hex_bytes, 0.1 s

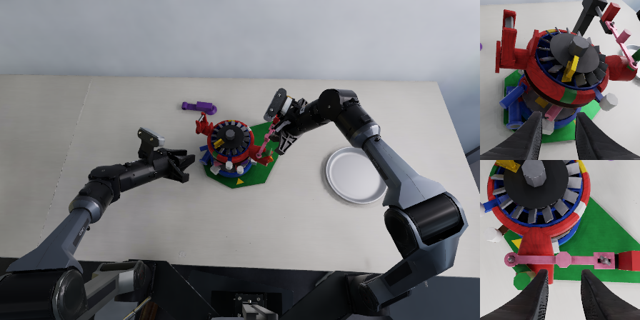R 95 654 383, -45 87 20, 43 1 90, 26. L -143 675 323, 65 54 54, 75 -30 -59, 26. Camera 871, 0 91 42, 100 0 0

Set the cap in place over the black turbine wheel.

8087EA7CE850891907BD18887F18018087F080CBB1
